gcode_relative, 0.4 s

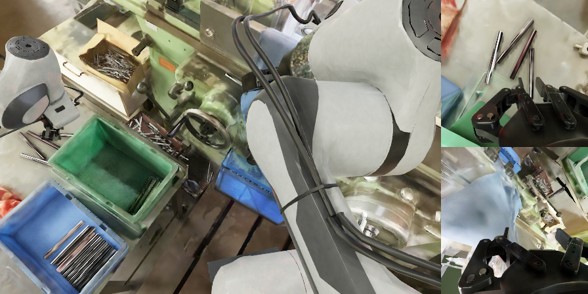R 350 -360 401, 48 2 -88, -1 100 2, 88. L 510 153 53, 2 21 -98, 98 -21 -3, 30. Camera 45 -143 848, 39 -18 -90, -21 -97 11

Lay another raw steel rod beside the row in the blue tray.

T1 G91 G1 X0.0 Y0.0 Z0.0 A0.0 B0.0 C0.0 S87.6
T2 G91 G1 X0.5 Y3.0 Z-13.3 A-0.2 B0.1 C0.0 S30.4
